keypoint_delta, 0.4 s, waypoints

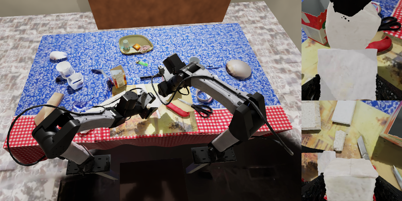R 58 705 452, -34 91 24, 82 16 54, 59. L -4 768 409, 71 51 49, 57 -1 -82, 66. Camera 871, -1 87 49, 100 2 0

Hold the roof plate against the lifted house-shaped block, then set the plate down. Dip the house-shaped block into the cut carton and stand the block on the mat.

R500489506507500523507496507 L494479469474514546445527506
